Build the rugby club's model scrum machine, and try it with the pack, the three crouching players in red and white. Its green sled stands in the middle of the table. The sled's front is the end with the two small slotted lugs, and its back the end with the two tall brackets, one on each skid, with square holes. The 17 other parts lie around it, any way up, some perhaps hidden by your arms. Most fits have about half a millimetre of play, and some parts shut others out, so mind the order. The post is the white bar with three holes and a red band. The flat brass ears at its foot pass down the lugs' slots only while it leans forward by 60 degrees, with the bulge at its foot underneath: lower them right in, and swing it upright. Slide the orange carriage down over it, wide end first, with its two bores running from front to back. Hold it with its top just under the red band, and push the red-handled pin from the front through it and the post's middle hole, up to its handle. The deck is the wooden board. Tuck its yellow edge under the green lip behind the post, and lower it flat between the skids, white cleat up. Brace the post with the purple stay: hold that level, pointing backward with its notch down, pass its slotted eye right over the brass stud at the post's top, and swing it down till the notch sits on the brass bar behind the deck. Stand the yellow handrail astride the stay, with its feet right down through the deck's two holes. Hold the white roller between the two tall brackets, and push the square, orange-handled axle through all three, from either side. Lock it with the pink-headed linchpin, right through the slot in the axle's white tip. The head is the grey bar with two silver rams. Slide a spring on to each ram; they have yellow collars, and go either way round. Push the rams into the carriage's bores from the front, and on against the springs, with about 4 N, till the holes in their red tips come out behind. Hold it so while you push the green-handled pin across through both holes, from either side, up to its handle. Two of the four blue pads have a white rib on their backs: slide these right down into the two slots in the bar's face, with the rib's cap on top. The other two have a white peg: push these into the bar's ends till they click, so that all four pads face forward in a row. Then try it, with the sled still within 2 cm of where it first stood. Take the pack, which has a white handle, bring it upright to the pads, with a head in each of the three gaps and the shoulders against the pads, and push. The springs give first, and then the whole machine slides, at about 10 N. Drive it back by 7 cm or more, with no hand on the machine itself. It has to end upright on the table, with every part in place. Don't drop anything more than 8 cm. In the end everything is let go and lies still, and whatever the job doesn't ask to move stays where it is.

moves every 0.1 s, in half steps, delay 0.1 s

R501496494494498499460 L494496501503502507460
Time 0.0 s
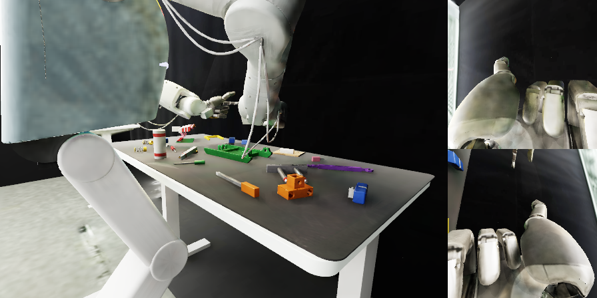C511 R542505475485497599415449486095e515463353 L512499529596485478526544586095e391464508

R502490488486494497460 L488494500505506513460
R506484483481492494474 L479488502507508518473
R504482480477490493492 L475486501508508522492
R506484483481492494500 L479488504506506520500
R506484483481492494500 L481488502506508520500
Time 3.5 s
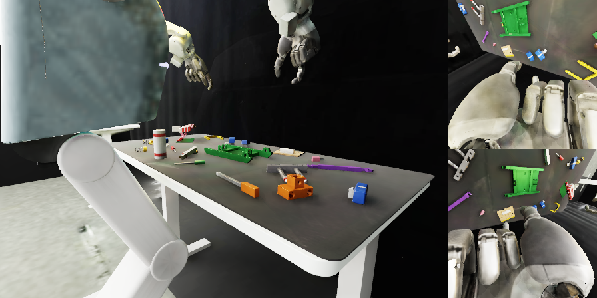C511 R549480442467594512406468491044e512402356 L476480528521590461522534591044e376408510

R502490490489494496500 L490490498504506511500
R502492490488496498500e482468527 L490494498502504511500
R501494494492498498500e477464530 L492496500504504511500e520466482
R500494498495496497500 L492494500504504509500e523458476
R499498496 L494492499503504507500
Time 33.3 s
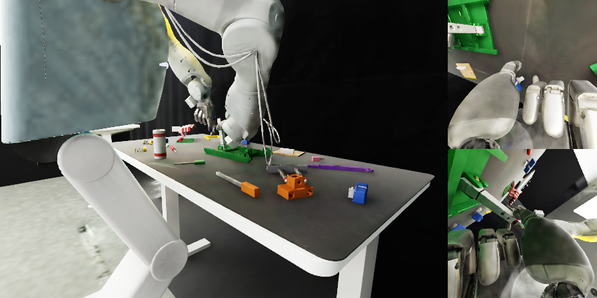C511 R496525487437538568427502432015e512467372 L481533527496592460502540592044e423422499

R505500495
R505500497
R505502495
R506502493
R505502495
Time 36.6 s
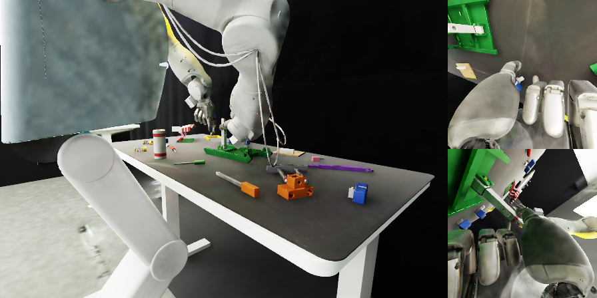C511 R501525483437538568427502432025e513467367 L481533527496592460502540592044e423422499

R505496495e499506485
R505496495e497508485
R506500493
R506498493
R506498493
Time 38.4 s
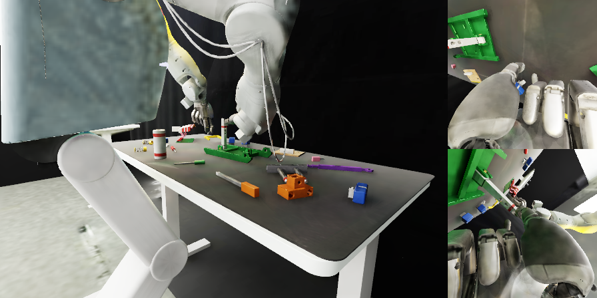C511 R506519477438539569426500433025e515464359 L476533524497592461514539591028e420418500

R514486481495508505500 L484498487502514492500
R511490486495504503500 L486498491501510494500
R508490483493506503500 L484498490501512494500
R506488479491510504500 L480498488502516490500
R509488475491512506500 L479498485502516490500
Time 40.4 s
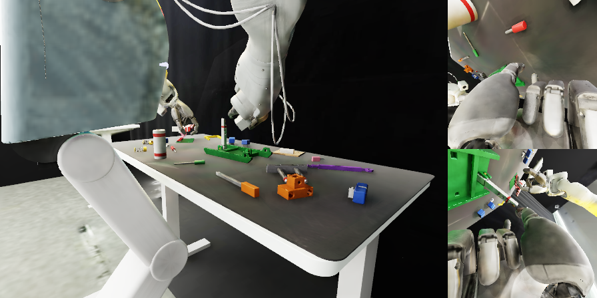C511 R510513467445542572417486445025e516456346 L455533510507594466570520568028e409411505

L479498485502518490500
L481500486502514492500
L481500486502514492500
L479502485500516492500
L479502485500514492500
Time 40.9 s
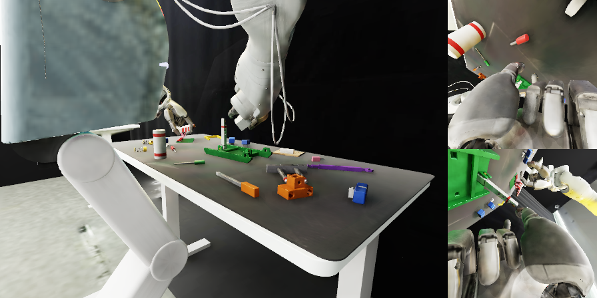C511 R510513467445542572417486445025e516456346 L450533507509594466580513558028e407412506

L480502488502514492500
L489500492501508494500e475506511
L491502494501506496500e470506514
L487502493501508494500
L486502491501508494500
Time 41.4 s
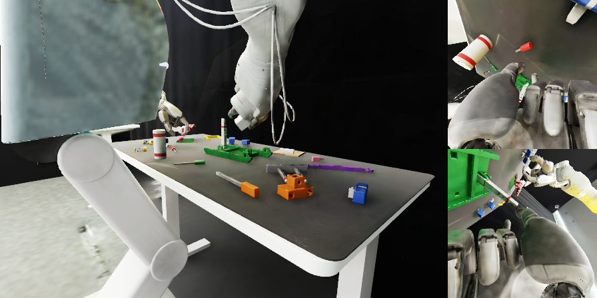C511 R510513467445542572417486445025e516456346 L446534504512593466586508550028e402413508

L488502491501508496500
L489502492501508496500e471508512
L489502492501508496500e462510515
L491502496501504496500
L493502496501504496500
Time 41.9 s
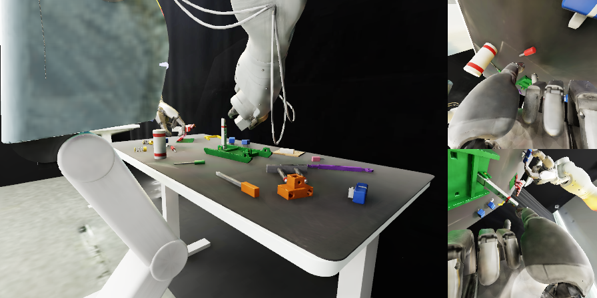C511 R510513467445542572417486445025e516456346 L443535502513593466590503543028e397416511

L495502497
L498502498e465510511
L498506498500502500500e456514513
L496506499
L496506499500502500500
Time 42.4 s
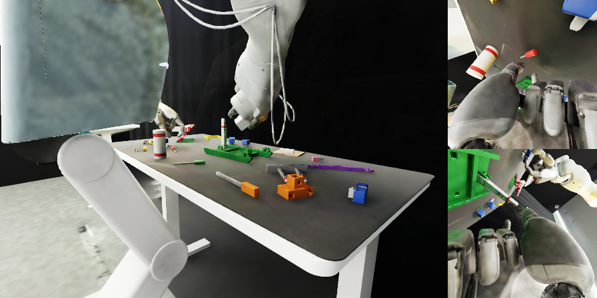C511 R510513467445542572417486445025e516456346 L442536501513593466591502542028e392418512

L498506500
L498506498e470516508
L498508498500502498500e463518509
L496508501
L496506499
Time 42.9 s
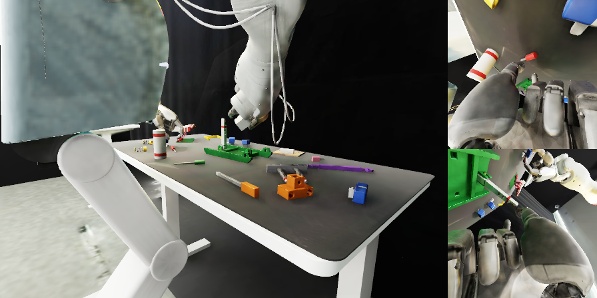C511 R510513467445542572417486445025e516456346 L441538501513593466592502540028e387421514

L498506498
L498506498500502498500e474514505
Le474510505
hold
hold
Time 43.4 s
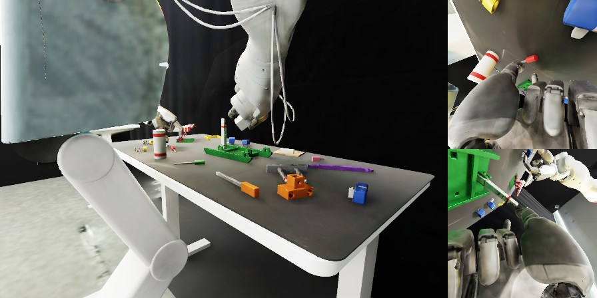C511 R510513467445542572417486445025e516456346 L440539500514593466592501539028e385423514

hold
L502508500500498500495
L502514500500498500495
L500516498
L500514498e485520503
L500512498500498500500e479518504
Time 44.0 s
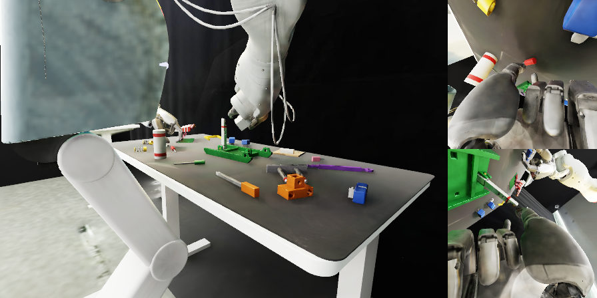C511 R510513467445542572417486445025e516456346 L441542500514593466592501540024e385425515

L500512500
L500510500
L500508500
L500508498
L500508498e485514501
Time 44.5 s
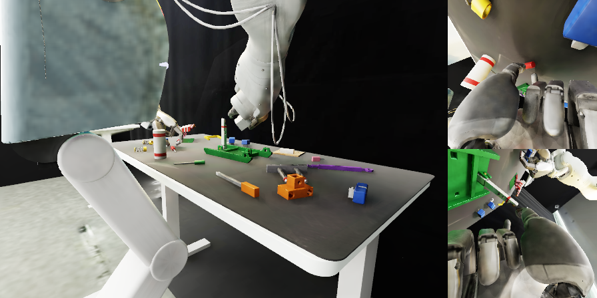C511 R510513467445542572417486445025e516456346 L441544500514593466591501541024e383428515

L500508498e481514502
L500508500
L500508500
L500508498
L500508498
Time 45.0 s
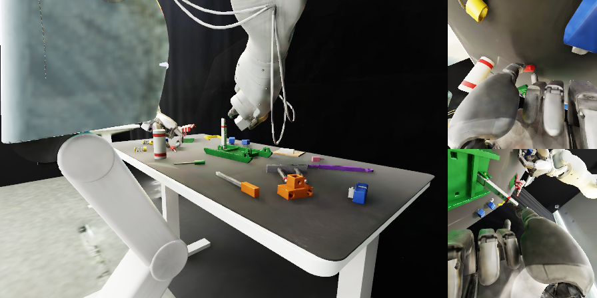C511 R510513467445542572417486445025e516456346 L441546500514593466591501541024e382431515

L500508498e490512500
L500506498e487512501
L500508500
L500506500
hold
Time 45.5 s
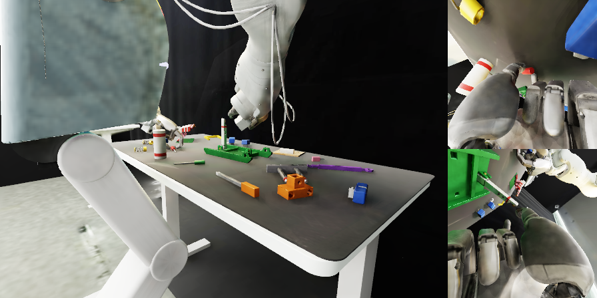C511 R510513467445542572417486445025e516456346 L441549500514593466591501541024e381433515

hold
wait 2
L500502500500500500494
L500502498500500500494
L500502498
hold
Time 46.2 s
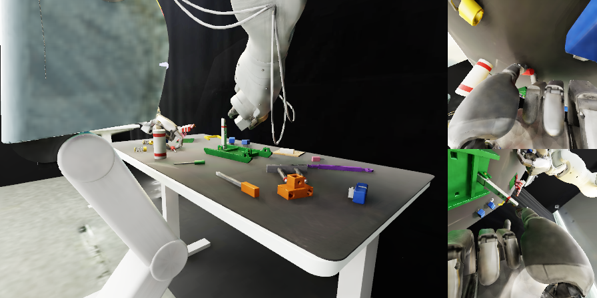C511 R510513467445542572417486445025e516456346 L441549500514593466591501541017e381434515

L500502500
L500502498e488508500
L500502498e488508500
hold
hold
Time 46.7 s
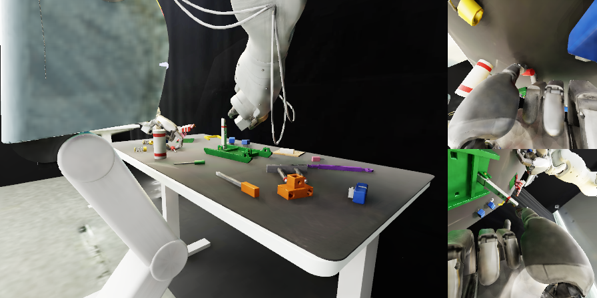C511 R510513467445542572417486445025e516456346 L441549499514593466591501541017e380434515

hold
hold
L500502500500500500483
L500500500500500500483
L500500500500500500492
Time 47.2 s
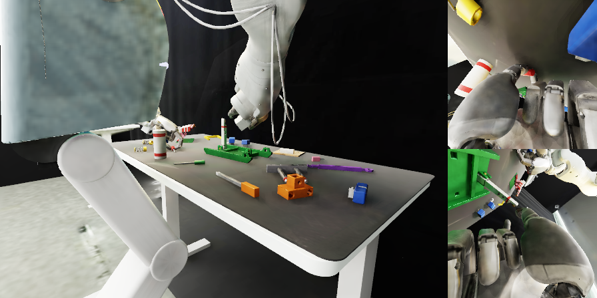C511 R510513467445542572417486445025e516456346 L441549499515593466591501541011e380434515

L500500500500500500492
L500500500500500500492
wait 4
R502502488498500498518 L502488500
R507504477496500497518 L504476503
R510506473495502497509 L504472503
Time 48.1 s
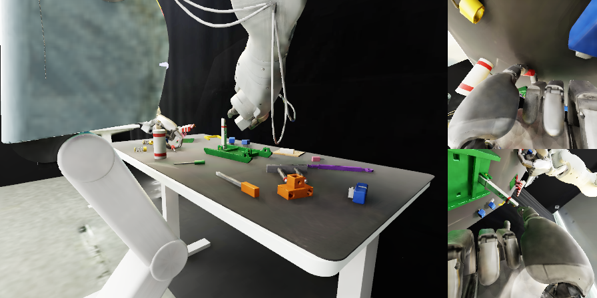C511 R511513464446544572417486446041e516456344 L441547500515593466591501541011e379433515

R506504479 L504476501
R506504479496500497500 L506484501497498504492
R507504475497500495500 L510490502495498505492
R508504473497502495500 L512492500493498505492
R508504473 L510492500492496507492
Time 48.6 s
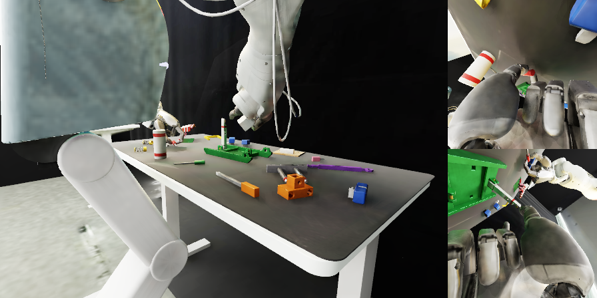C511 R512514458448547571416487447042e515453339 L443543500512592464591504542011e377430515

R510504473496502497500 L510490500494496507492
R508504473495502497500 L512490500494498507492
R508504473495502497500 L512490500494498507492
R505504485 L508494500
R505504485498500498500 L508496500495498503492
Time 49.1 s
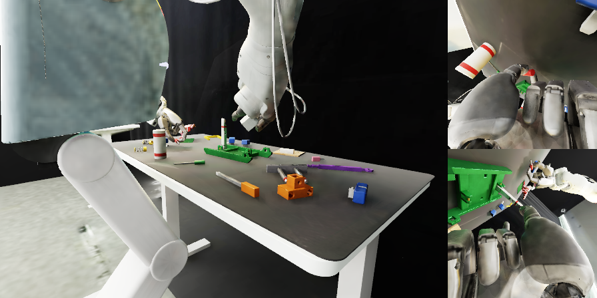C511 R514515452450551570415487449042e514451334 L445541500508591459589512544011e379428515

R505504477496500497500 L510494500493496505492
R508504473496500497500 L512494500494496507492
R508504473496502497500 L512494500494498507492
R506504473496502497500 L512494500492498507492
R510504473495500495500 L512494500492496507492
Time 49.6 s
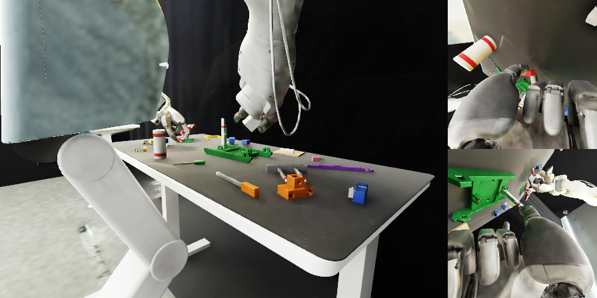C511 R516516445453555569414488451042e512449329 L448539500503589454586521546011e381428515

R510504473495500495500 L513494499494496507492
R503504484 L508496500
R503504484 L508496502497498504492
R507504477496502497500 L510496500493498505492
R508504473495502497500 L515494499492498507492
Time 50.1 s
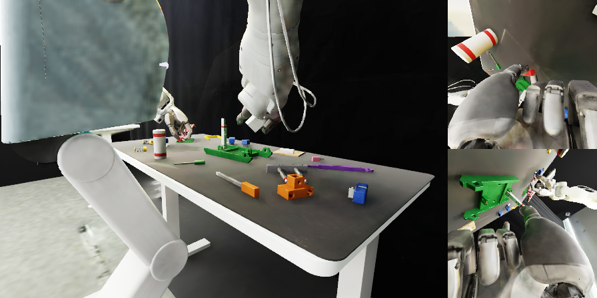C511 R518517440455558568413489451042e511448326 L451538500501587450584526547011e382427515

R508504473496502497500 L513494499494496507492
R508504473496502497500 L513494499494496507492
R508504473496500497500 L512496500492498507492
R508506473496500497500 L514496501492498507492
R503504484 L508498500
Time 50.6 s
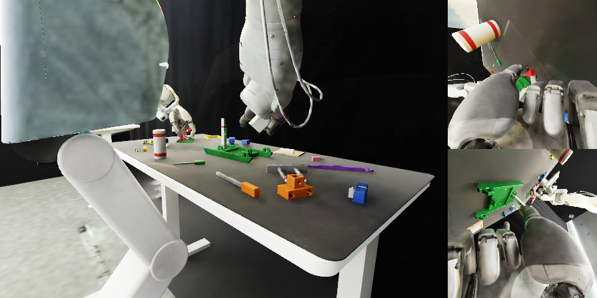C511 R520518432457562566412490453042e508445321 L454537500496583444580536548011e386427515

R503502484496500497500 L509496498497498504492
R505502477497500495500 L510496500495496505492
R508504473496502497500 L512496500492496507492
R507504475496502497500 L513496499492498507492
R508506473496502497500 L515494499494498507492
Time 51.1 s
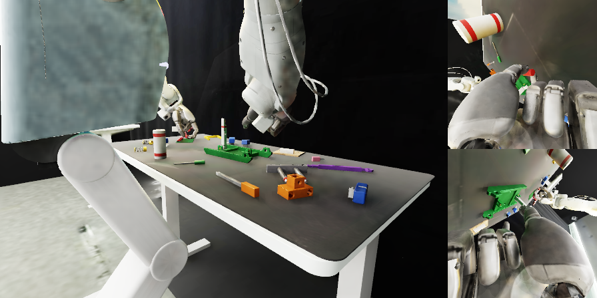C511 R522519427460564565411491454042e506444317 L456536500494580441577541548011e388427515

R508506473496502497500 L513494499494496507492
R506504473495500497500 L512496500492496507492
R503502484 L508498500495498503492
R505502485498500498500 L509498498497498504492
R507504477496502497500 L510496500494498507492
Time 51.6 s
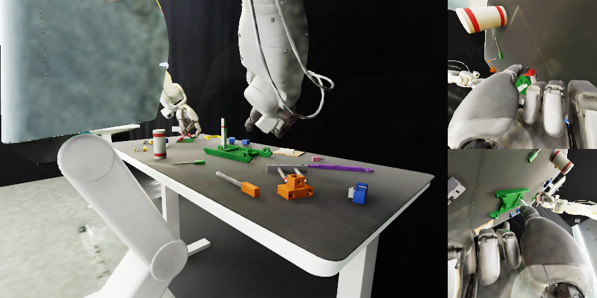C511 R524520421462568563411492456042e503442314 L459534500491577437573548548011e392428514

R506506473496502497500 L512496500492498507492
R506506473496500497500 L513496499492496507492
R508504473496500497500 L513496499494496507492
R507504475496502497500 L513496499494498507492
R508504473495502497500 L512496500492498507492
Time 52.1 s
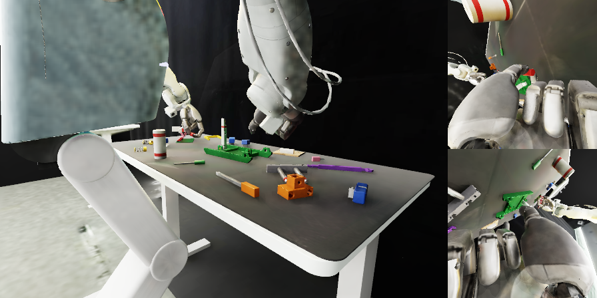C511 R526521413465571562410493457042e500441310 L463533501488572432568556547011e395428514

R504504482 L508498500
R503504484498500498500 L509498498497498504492
R506504479497500495500 L513496499494496507492
R508504473 L514494501492496507492
R508504473496502497500 L512496500494496507492
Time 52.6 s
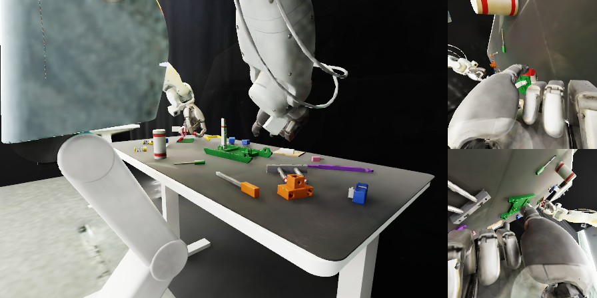C511 R527522409468573560409494458042e498439308 L465532501486568428565561546011e398429513

R508506473495502497500 L513496499494498507492
R506506473 L513496499492498507492
R506504473496502497500 L513496499492496507492
R504504482 L509498498
R506504483496500497500 L509498498497498504492
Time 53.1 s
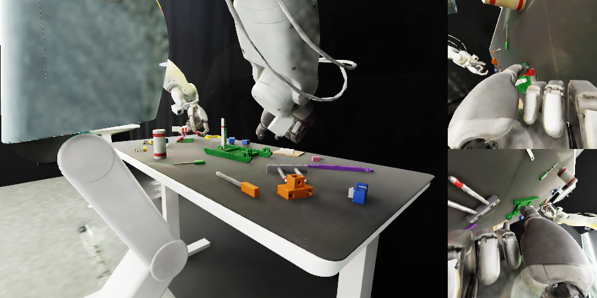C511 R529523402471576558409495460042e494438305 L468531501484563424559567544011e402431512

R507504477 L512496500495498505492
R508504473496502497500 L514496501492498507492
R506506473495502497500 L513496499492496507492
R506506473 L513496497492496507492
R508506473496502497500 L513496499494496507492
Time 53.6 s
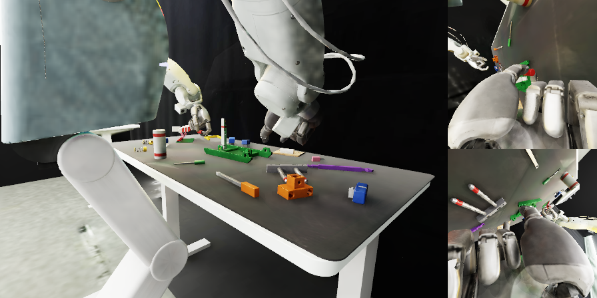C511 R531524395473579556408496461042e492437303 L471530501483558421554573542011e405432511

R507506475495502495500 L513496499494498507492
R503504484 L508496500
R503504484 L509496498495498503492
R507504477496500497500 L513496499493496505492
R508506473 L513496499492496507492
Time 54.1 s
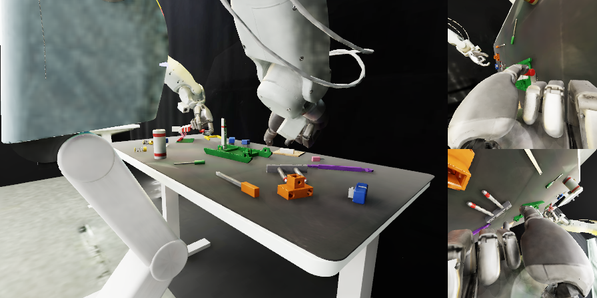C511 R533525390476581554407498462042e490436302 L474529501482554417549578540011e408434510

R508506473496502497500 L513496499494496507492
R505506475496502497500 L513496499494498507492
R505506475496502497500 L513496499492498507492
R508506473495502497500 L515496499492496507492
R503502484 L509498498
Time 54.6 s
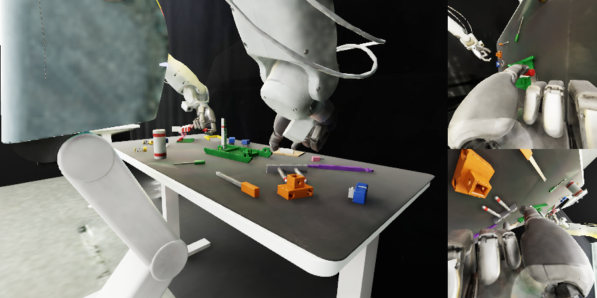C511 R535527382480584551407499464042e488434300 L477528502482546413542583536011e412437508

R503504484 L505500497498500502492
R506506479498500498500 L506498499497498504492
R507506477496500497500 L508498500
R504506478496500497500 L506498499498500502492
R504506480 L504498499497500504492
